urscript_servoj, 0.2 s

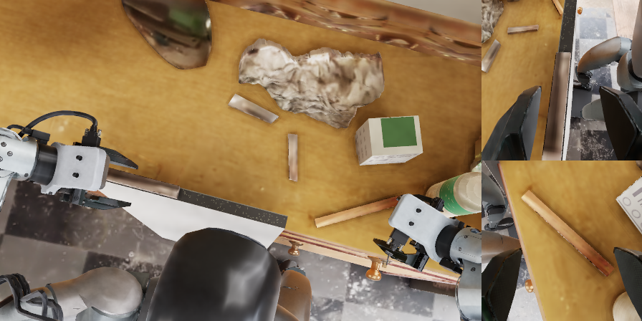R joints 5 -87 -23 -21 39 25 72, 216 -208 104, 17 54 -82, 96 -27 2, 69. L joints 122 70 121 -24 -83 -12 -80, 143 178 211, 9 -76 -64, -99 -12 1, 46. Camera 101 3 897, 17 5 -98, 29 -96 0
servoj([0.0841, -1.5242, -0.4081, -0.3599, 0.6792, 0.4291, 1.2577]) # right
rq_move(39) # right
servoj([2.1277, 1.2160, 2.1157, -0.4251, -1.4533, -0.2055, -1.3963]) # left
rq_move(112) # left

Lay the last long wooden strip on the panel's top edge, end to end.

servoj([-0.3643, -1.6678, 0.1215, -0.3656, 0.6171, 0.3660, 1.2415]) # right
rq_move(55) # right
servoj([2.1285, 1.2166, 2.1092, -0.4212, -1.4539, -0.2047, -1.4013]) # left
